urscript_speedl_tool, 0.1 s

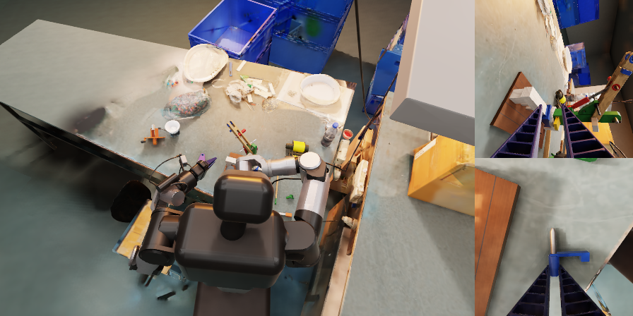R 68 1204 453, 18 98 2, 10 1 -100, 14. L -99 1080 591, 58 26 77, 32 -94 8, 29. Camera 1221, 1 87 49, 100 -1 0

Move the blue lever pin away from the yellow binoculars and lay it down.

speedl(in_tool([0.000, 0.000, 0.000, 0.00, 0.00, 0.00]), a=5) # right
rq_move(255) # right
speedl(in_tool([0.068, -0.021, -0.044, 0.30, -0.02, -0.63]), a=5) # left
rq_move(183) # left
